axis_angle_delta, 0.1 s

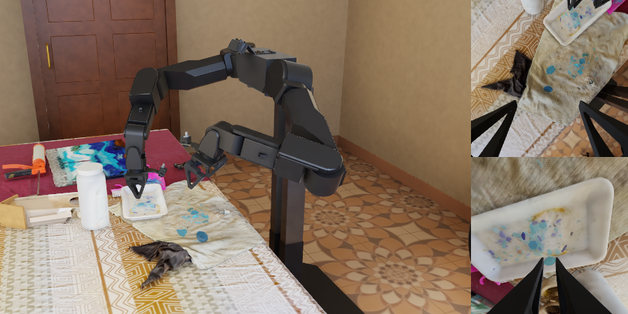R 571 -40 63, 0 1 -100, 39 92 1, 19. L 432 251 213, 26 -30 -92, -76 -65 0, 99. Base. Camera 854 1620 805, -34 -87 -34, -93 37 0

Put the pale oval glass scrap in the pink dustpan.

right position: -0.9 -2.8 0.4; rotation: -0.09 -0.04 1.00 2.8; gripper: 1.7
left position: 0.0 0.0 0.0
base: 0.0 0.0 0.0
